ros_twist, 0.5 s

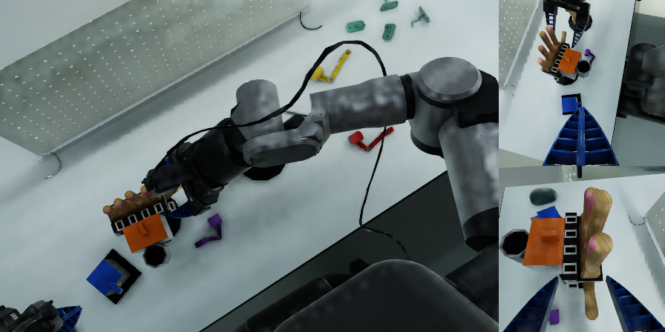R 375 78 159, 9 68 -72, 99 -12 1, 65. L 261 274 321, 14 -55 -82, -97 -26 0, 0. Camera 189 9 1055, 17 -10 -98, -53 -85 0

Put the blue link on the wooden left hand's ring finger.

right_twist: {linear: {x: 0.029, y: -0.151, z: 0.123}, angular: {x: -0.18, y: 0.13, z: -0.20}}
right_gripper: {position: 0.066}
left_twist: {linear: {x: 0.000, y: 0.000, z: 0.000}, angular: {x: 0.00, y: 0.00, z: 0.00}}
left_gripper: {position: 0.000}
